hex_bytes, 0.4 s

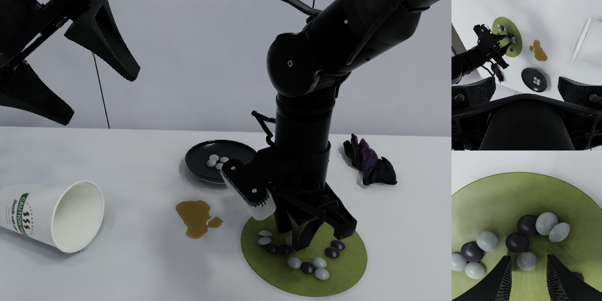R 90 321 327, 2 100 -2, -43 3 90, 27. L -136 134 340, 59 78 20, -81 55 21, 100. Camera 337, 1 52 86, 100 -1 0

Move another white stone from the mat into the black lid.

7FB7FA7FA800800800B75800800800800800800000
